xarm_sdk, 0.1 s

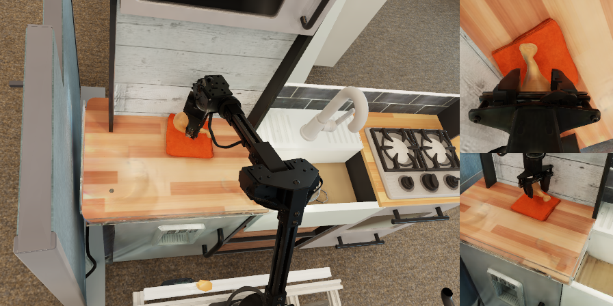R 410 81 191, 3 1 -100, -87 49 -2, 36. Camera -12 250 876, 44 -30 -84, -10 -95 29
arm.set_servo_cartesian([410.5, 81.2, 191.0, -178.6, 1.1, -119.3])
arm.set_gripper_position(620)

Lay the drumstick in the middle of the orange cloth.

arm.set_servo_cartesian([409.9, 74.2, 176.8, -179.7, 0.2, -119.6])
arm.set_gripper_position(307)
